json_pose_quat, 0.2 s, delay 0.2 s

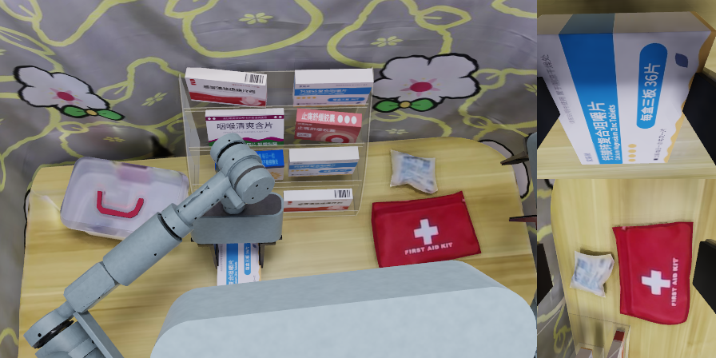R 385 -410 204, 22 0 -98, -98 1 -22, 88. L 349 65 62, -31 3 -95, -8 -100 -1, 74. Camera 159 31 1020, 33 -4 -94, -11 -99 0
{"right": {"position": [0.385, -0.410, 0.204], "rotation": [0.077, -0.698, 0.708, -0.078], "gripper": 0.088}, "left": {"position": [0.349, 0.065, 0.062], "rotation": [0.009, -0.986, 0.040, 0.159], "gripper": 0.074}}

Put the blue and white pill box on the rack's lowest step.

{"right": {"gripper": 0.087}, "left": {"position": [0.349, 0.066, 0.067], "gripper": 0.070}}
